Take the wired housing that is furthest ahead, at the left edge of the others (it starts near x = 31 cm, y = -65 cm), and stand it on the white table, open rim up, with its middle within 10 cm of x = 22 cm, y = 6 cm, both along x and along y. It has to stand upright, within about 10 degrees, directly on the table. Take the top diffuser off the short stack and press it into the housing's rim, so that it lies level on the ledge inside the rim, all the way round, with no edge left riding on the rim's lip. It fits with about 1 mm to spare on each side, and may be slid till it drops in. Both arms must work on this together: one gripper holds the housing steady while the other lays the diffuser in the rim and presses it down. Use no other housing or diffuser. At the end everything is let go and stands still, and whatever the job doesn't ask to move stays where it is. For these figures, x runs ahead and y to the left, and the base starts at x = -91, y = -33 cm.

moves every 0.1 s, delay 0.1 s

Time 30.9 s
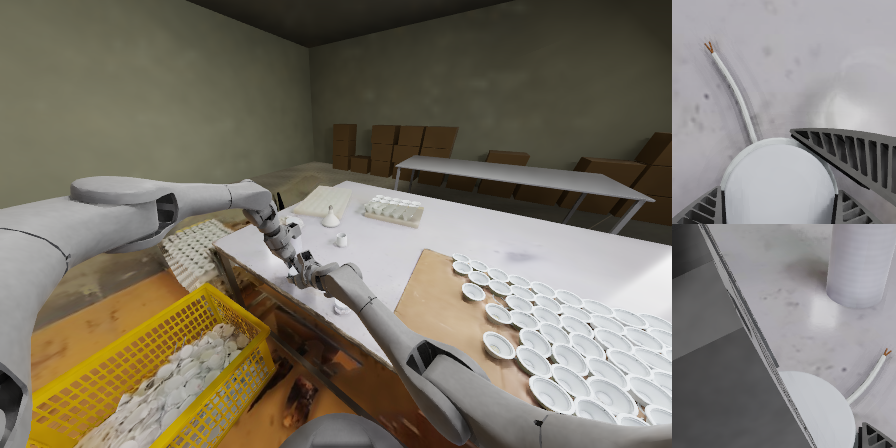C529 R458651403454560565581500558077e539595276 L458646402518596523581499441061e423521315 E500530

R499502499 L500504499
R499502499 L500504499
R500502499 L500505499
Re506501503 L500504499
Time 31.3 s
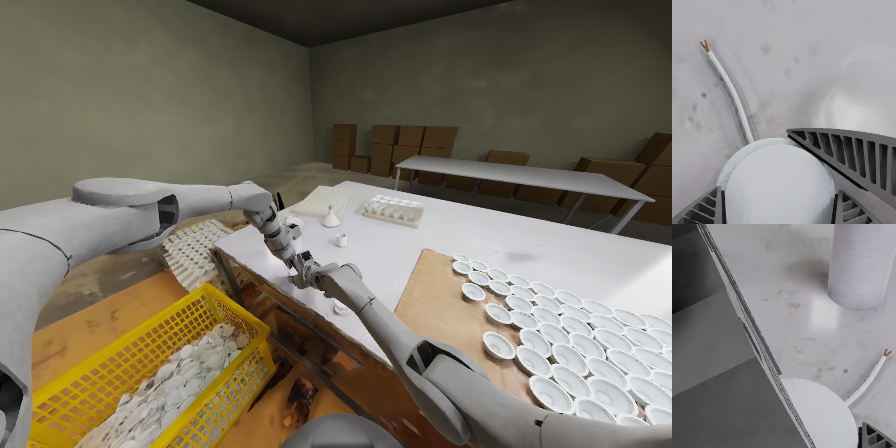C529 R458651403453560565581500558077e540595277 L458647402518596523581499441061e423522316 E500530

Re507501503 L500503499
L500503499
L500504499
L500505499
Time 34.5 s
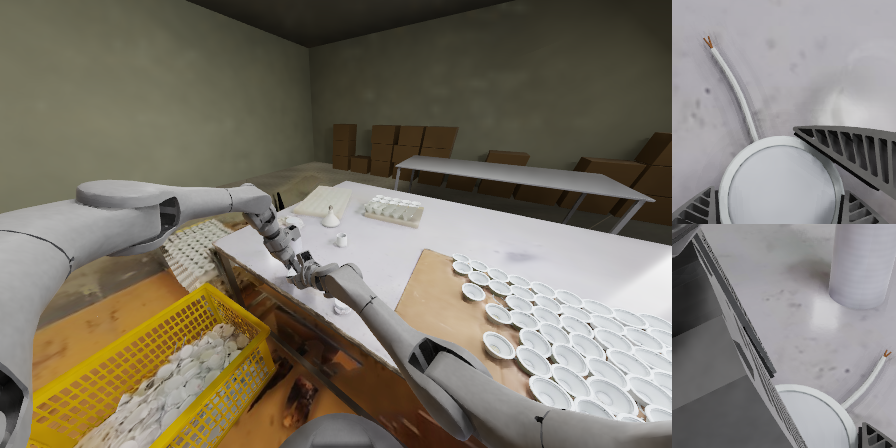C529 R458651403453560565581500558077e541595277 L457648402518596523581499441065e423522316 E500530

L503499500500500500491
L503500501500500500491
L503501502500500500491
L503501502500500500491
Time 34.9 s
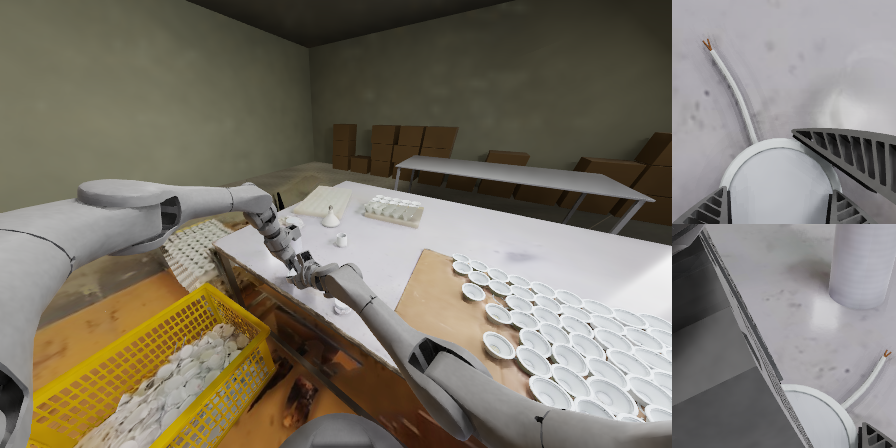C529 R458651403453560565581500558077e541595277 L458648403517596523581500441052e424522316 E500530

L502502501500500500491
L501503500500500500491
L501504500500500500491
L501504501500500500491
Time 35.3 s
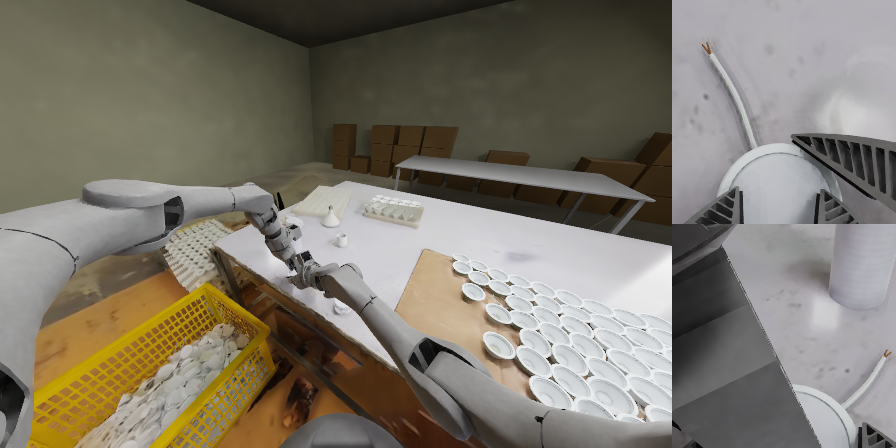C529 R458651403453560565581500558077e541595277 L458649403517596523581500441036e425523316 E500530

L500503500500500500492
L500503500500500500495
L500503499
L500502499
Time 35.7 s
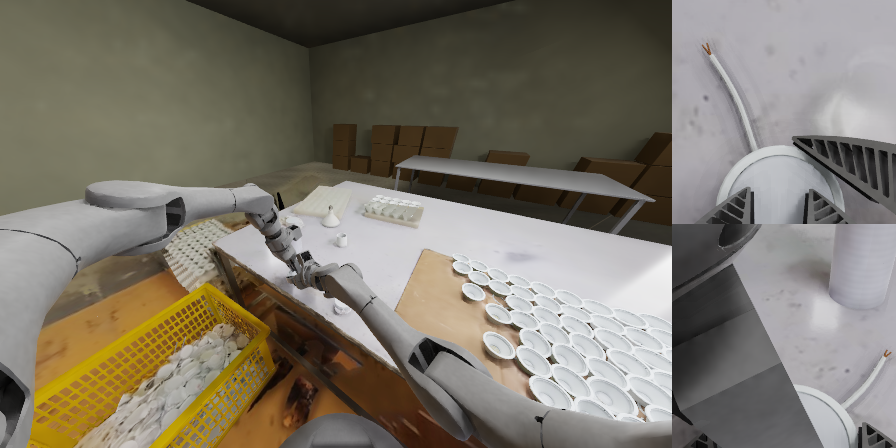C529 R458651403453560565581500558077e541595277 L458649403517596523581500441028e425523316 E500530

hold
hold
hold
hold
L500502500
L500502500
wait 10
R500501500500500500514
R500501500500500500510
R500500500500500500506
hold
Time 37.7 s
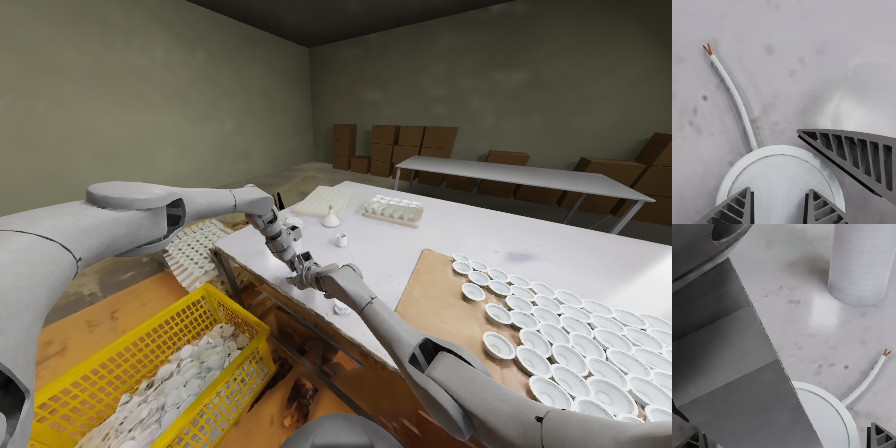C529 R458652403454560565581500558086e541596277 L458649403518596524581500441028e425523316 E500530

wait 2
R504490493 L500493499
R509482486 L499485498
R513479482 L497474496
R516477482 L496467495
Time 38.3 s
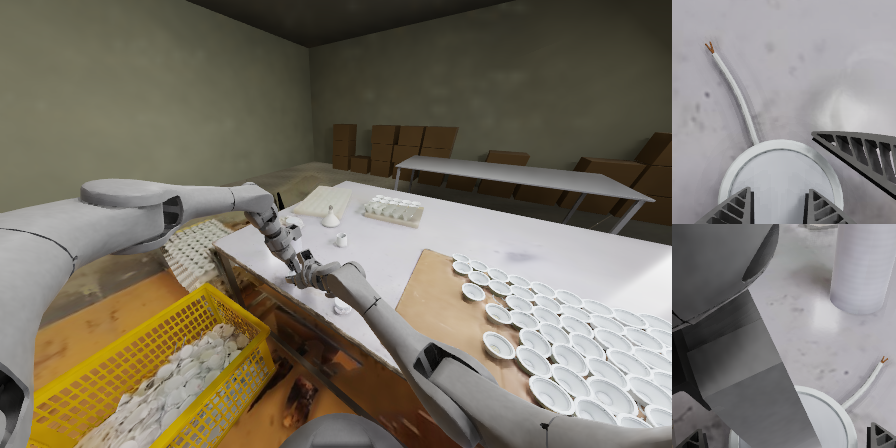C529 R460646399453560565581499559086e544598275 L458646402517596523581500441028e422520315 E500530

R515475483 L492465490
R514476484 L489465486
R512477487 L487467483
R510478490 L486470483
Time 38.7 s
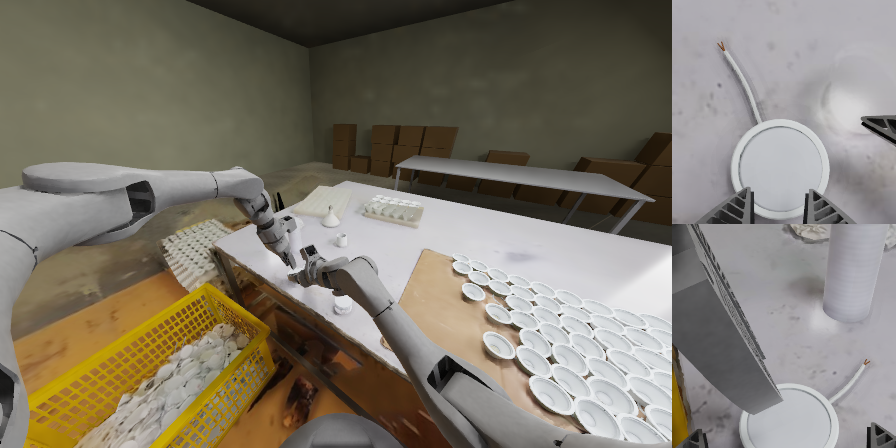C529 R465636392453560565581499559086e546600272 L454633396517596523581500441028e415514311 E500530

R506487495 L491481490
R503496499 L497491497e497490495
L501496500e502493499
L502495503
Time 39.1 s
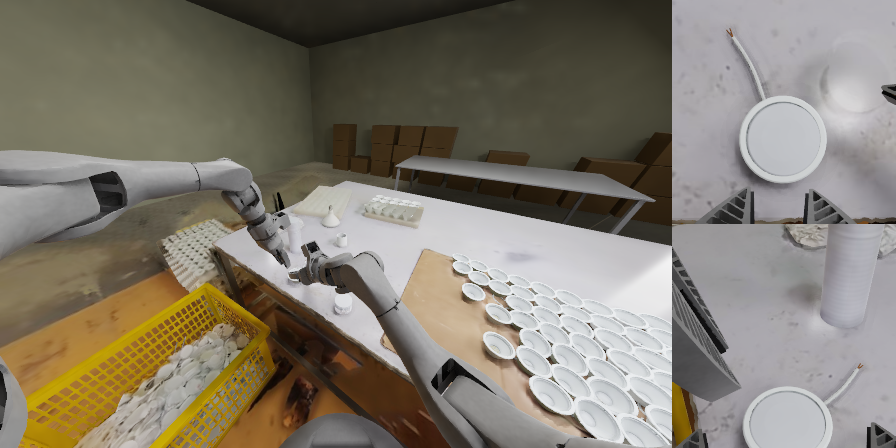C529 R466632391453560565581499559086e546600271 L450630393517596523581500441028e411511307 E500530

L504496502
L503497501
hold
hold
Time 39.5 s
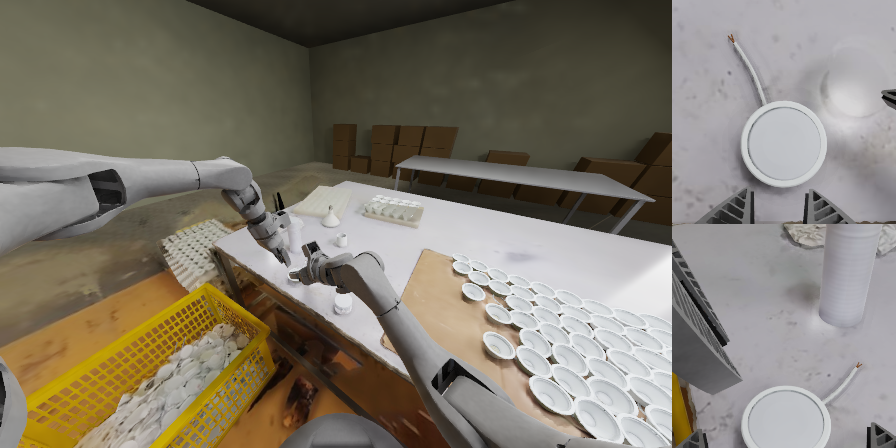C529 R466633391453560565581500559086e546600271 L451629394517596523581500441028e411510307 E500530

hold
hold
hold
hold
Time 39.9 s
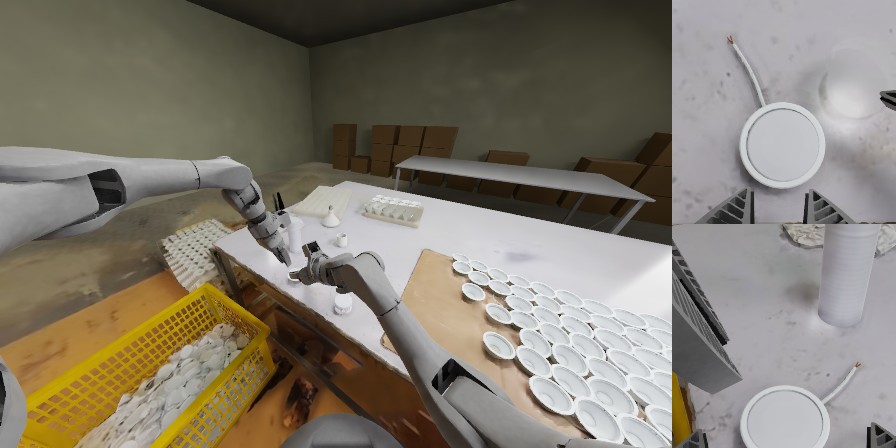C529 R467633391453560565581500559086e546600271 L452628394517596523581500441028e411510307 E500530

hold
hold
hold
hold
